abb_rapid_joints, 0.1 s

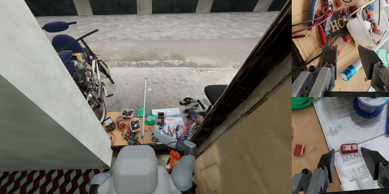R joints -12 60 -53 74 109 -8 56, 604 -180 19, 51 -14 -85, -26 -97 0, 43. L joints 53 -68 22 -105 -80 -42 -65, 486 93 108, 76 15 -63, 64 -33 69, 32. Camera -76 -37 1345, 70 -1 -71, -3 -100 -1
T_ROB_R: MoveAbsJ [-12.4,59.9,-53.4,74.0,108.8,-8.4,55.6], vmax, fine, tool0;
T_ROB_R: g_MoveTo 43.2;
T_ROB_L: MoveAbsJ [52.7,-67.7,22.1,-104.6,-79.9,-42.1,-65.3], vmax, fine, tool0;
T_ROB_L: g_MoveTo 31.9;

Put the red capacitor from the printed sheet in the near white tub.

T_ROB_R: MoveAbsJ [-12.6,60.1,-53.0,73.3,108.6,-8.6,54.9], vmax, fine, tool0;
T_ROB_R: g_MoveTo 13.8;
T_ROB_L: MoveAbsJ [57.4,-68.5,19.6,-106.4,-77.5,-41.7,-62.6], vmax, fine, tool0;
T_ROB_L: g_MoveTo 30.7;
